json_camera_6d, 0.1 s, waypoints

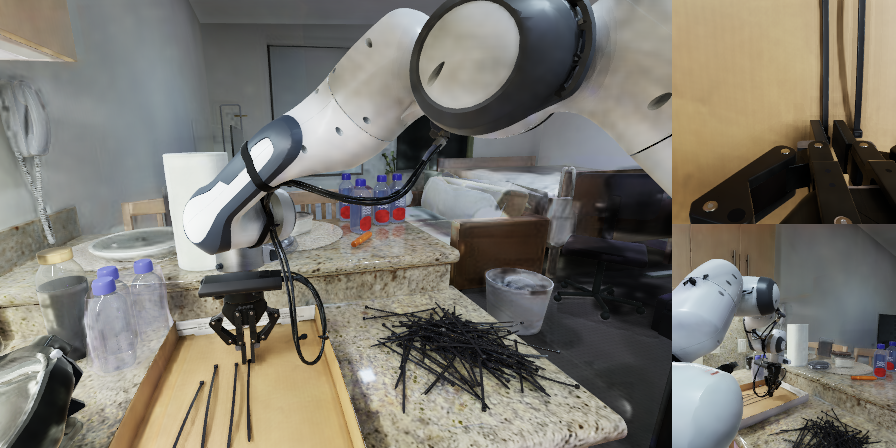R -170 256 636, 5 100 7, -98 7 -20, 12. Camera 426, -2 -97 -25
{"arm": {"position": [-0.170, 0.256, 0.636], "rotation": [0.207, 0.062, -0.976, -0.977, 0.069, -0.203], "gripper": 0.012}}

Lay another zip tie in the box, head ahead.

{"arm": {"position": [-0.169, 0.229, 0.630], "rotation": [0.214, 0.060, -0.975, -0.975, 0.073, -0.209], "gripper": 0.014}}
